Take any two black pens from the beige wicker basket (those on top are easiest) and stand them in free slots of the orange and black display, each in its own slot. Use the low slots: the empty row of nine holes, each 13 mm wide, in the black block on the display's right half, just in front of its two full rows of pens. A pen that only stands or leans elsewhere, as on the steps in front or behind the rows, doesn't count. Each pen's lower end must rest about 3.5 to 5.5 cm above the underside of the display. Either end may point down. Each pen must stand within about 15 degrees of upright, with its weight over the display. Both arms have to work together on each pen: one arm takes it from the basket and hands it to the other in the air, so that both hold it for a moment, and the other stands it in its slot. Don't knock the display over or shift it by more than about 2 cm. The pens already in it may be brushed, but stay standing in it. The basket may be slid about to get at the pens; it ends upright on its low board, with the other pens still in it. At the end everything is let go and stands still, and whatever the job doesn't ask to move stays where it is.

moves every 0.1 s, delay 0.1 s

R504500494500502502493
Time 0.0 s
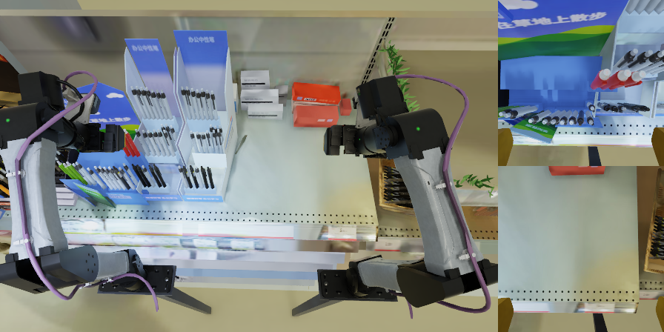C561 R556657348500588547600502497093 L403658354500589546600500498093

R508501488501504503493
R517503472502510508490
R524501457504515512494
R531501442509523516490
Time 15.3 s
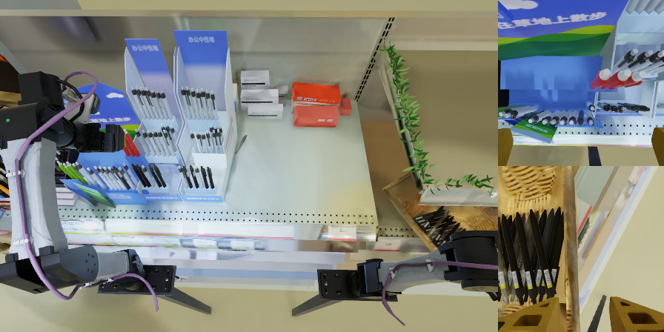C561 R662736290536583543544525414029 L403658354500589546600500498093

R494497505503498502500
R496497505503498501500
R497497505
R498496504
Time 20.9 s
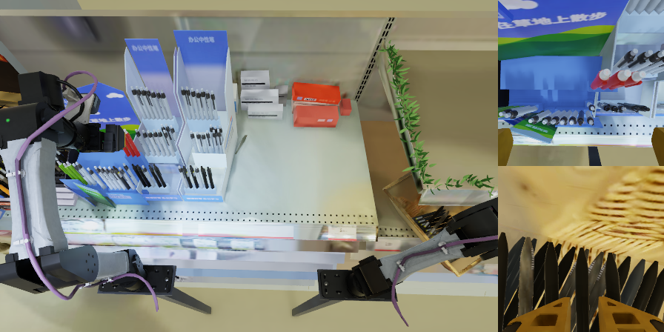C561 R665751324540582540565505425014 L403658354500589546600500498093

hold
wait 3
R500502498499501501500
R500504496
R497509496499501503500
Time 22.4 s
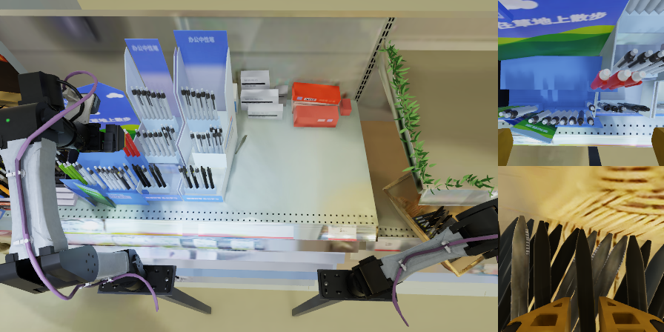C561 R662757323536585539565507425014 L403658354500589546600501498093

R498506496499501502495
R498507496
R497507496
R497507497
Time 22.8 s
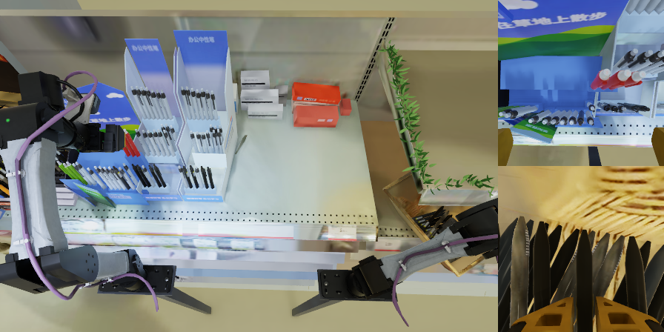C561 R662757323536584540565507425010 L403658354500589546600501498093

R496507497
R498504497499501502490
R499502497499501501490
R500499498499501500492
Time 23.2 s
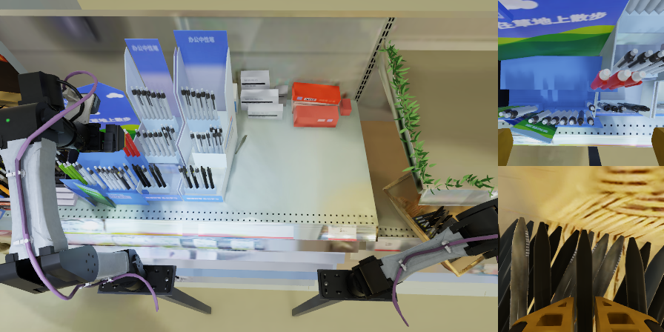C561 R662757323536584540565507425009 L403658354500589546600501498093

R501496499499500499492
R506487500500501497492
R510478501501501495492
R513472501502501493492
R515466502502501491492
R515467503502501492492
R513469503502500492492
R511475501501501494492
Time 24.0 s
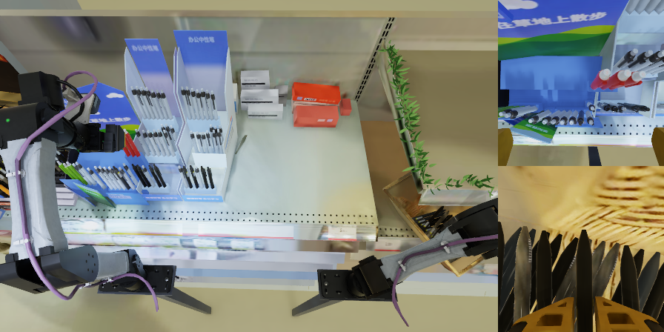C561 R664754324538583540565507425009 L403658354500589546600501498093

R510477501501501494492
R510477501501501494492
R510477501501501494492
R509479501501501495492
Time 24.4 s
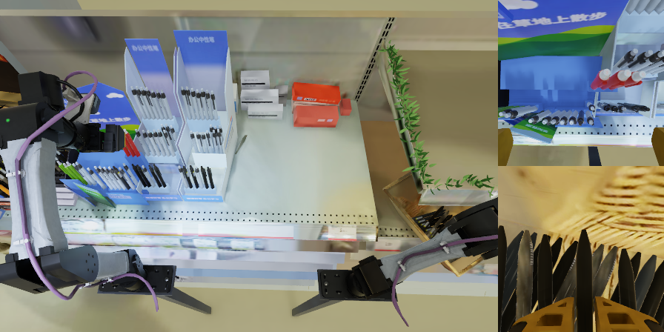C561 R664752324540582541565506425009 L403658354500589546600501498093

R506486500500500496492
R503495499
R500501498
R500502498
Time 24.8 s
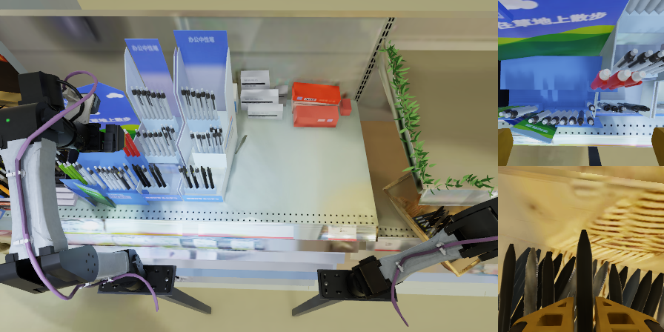C561 R666748324542581541565504424009 L403658354500589546600501498093

hold
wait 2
R501493499500500498492
R503486497501501496492
R500468493505501494492
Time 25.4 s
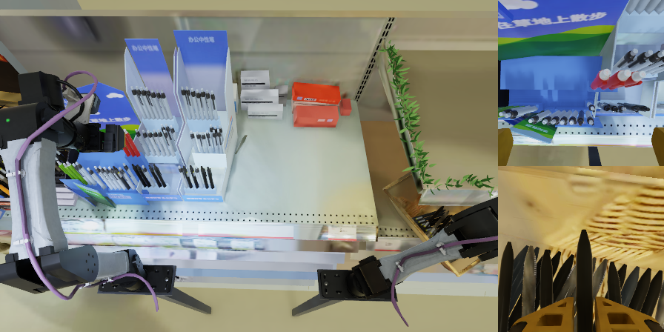C561 R666747324543580541565504424009 L403658354500589546600501498093

R496454489509501493492
R472449493518497502492
R450452502527492510492
R425467515530487520492
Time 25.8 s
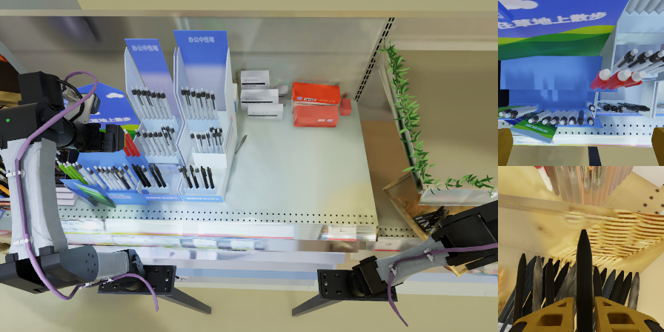C561 R664730320549572550565508424009 L403658354500589546600501498093

R411480523529485527492
R404489527526484531492
R403491528523484533492
R402492527521484534492
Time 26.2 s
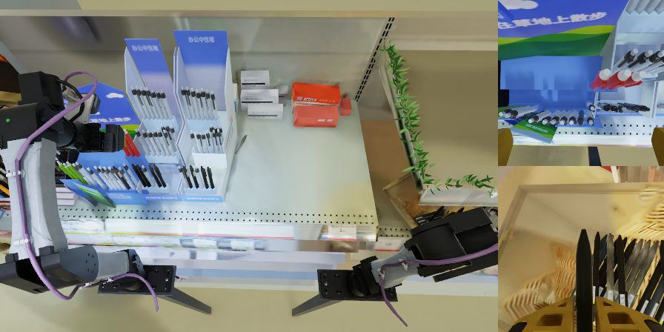C561 R640724325527566570568539438009 L403658354500589546600501498093

R400491527519483534492
R399492523515483535492 L507499499501503500491
R400492520513483536492 L514499499502506501491
R401492515509482537492 L531497497505513501486
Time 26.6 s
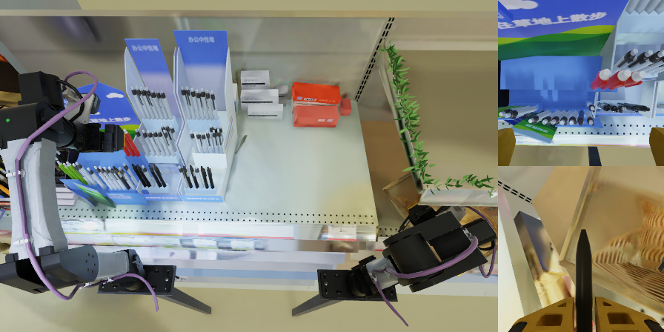C561 R613721334498558581564564456009 L404658354501589546600500497085

R401493510506482538492 L548496495508519501491
R401494504502480538492 L564493493513526502487
R401494499498480538492 L572491493516530502491
R402494493492478538492 L576491494519532501486
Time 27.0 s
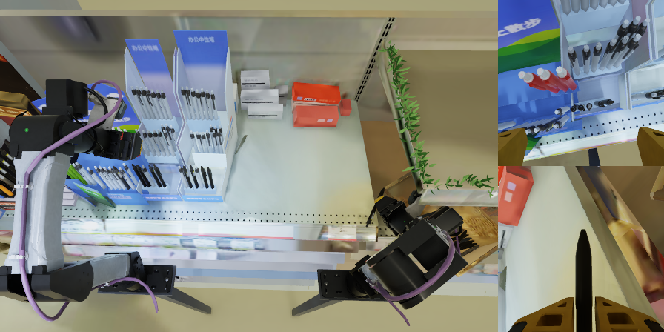C561 R584720338464551578551581471009 L424658350515585551595502469069

R404494488487477538492 L575491496520532501491
R408492484480476535492 L575491497521531501487
R411490481474475533492 L576489497523530500491
R416481486468476526492 L577489496525529499486
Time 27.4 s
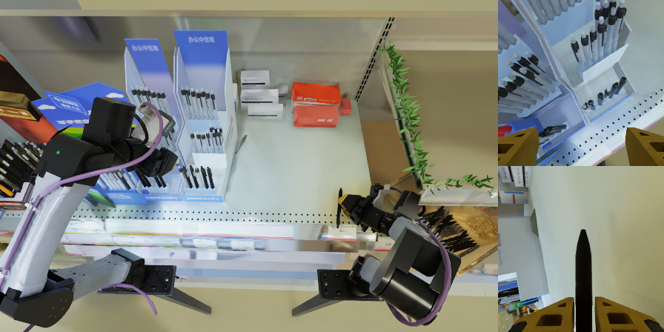C561 R555719336430546555536589471009 L451658345535577553576510435052

R421473493464478520492 L576487495526528499491
R430459506463484512492 L577485494528526498486
R437455512462490505492 L578483494529524496491
R443454514461497498492 L572486495527519496493
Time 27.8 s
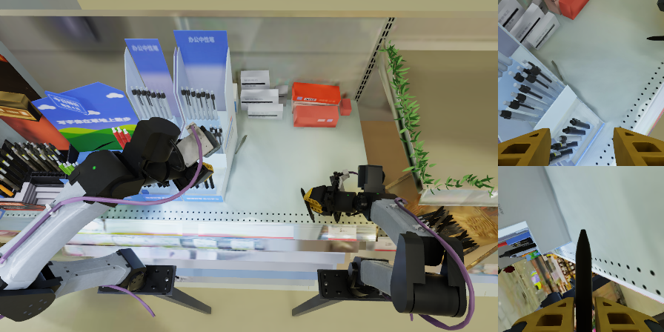C561 R529706338414546521535584458009 L475658338554565553550525417035

R447456513460502494492 L566489497525515496500
R451457512460507491492 L550489501521510496500
R454458512461510489492 L537488503517506496500
R460464510465511489492 L522488506513502496500
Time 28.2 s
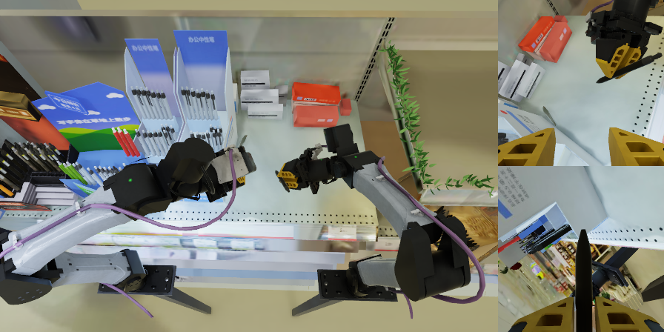C561 R510686345416554507539569439009 L492657334564556553536539415033

R466471508468512489492 L513490506509500496500
R477486503473511490492 L508494505506499497500
R485495501477509491491 L506496505504499498500
R493506498482506493492 L505497504504500499500
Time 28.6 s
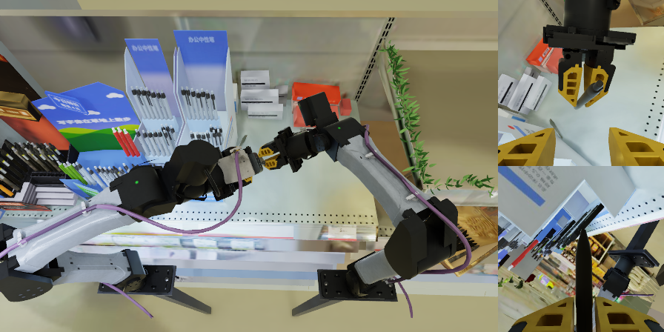C561 R501674349420560503537554424009 L494655335565552555537542417033

R497510498486504495492 L505498503504500499500
R498512497490502496492 L505499502
R497511498492501497492 L504500501
R496509500494500498492 L502500501
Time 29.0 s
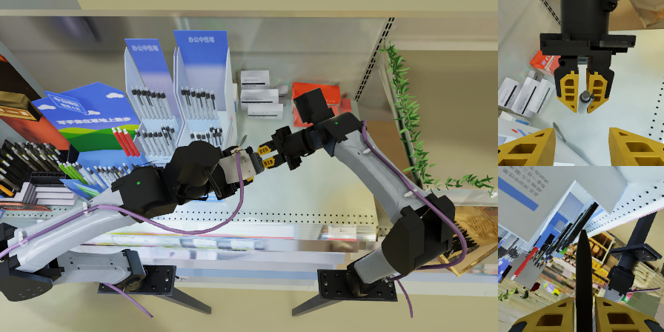C561 R501674348422562502536547419009 L495655335566549557537544418033

R496508500494500499492
R496507500495500499491
R497503499
R498500499
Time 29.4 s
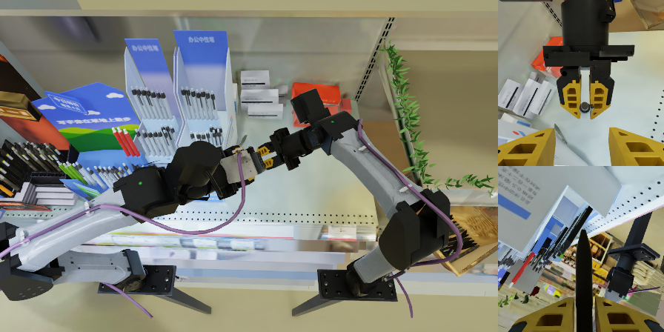C561 R500677348423564499536542417009 L496655336566549557538545419033

R499498500
hold
hold
hold
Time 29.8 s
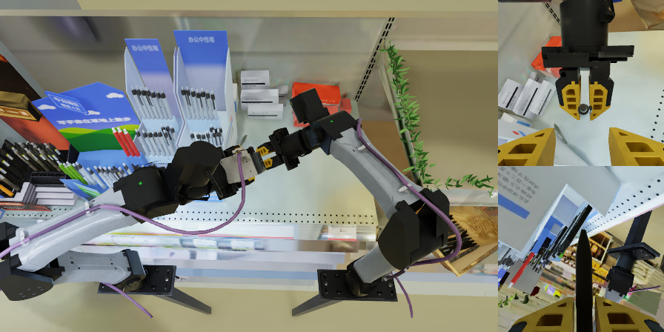C561 R500676348423564499536542417009 L496655336566549557537545419033

hold
L504505504498499502500
L508510509498499503500
L513516514497498505500
L515516518497497505500
L514509518497497503500
L512499518499497501500
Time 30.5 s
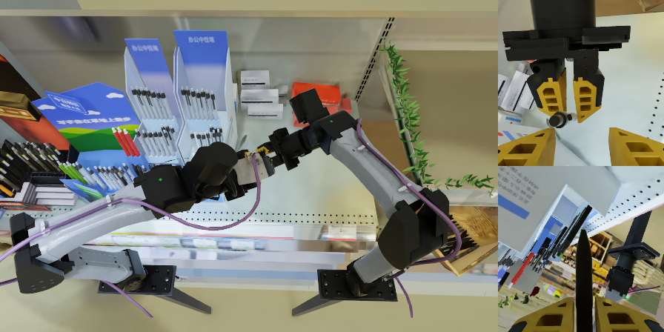C561 R500677348423564499536542417009 L500665339560558556534545417033

R499498500 L509493513499499499494
L505490509500499498494
L503488506500500497490
L503488504500500497493
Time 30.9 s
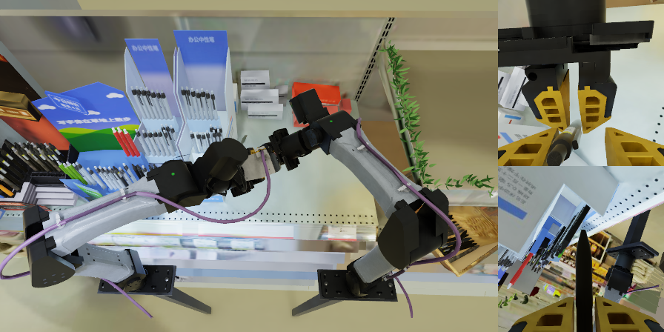C561 R500677348423564498536541417009 L501666341558559557535545418025

L504489503500500497476
L504490502500501497479
R499498501 L504492501499502498490
R500499500 L504492501499501498490
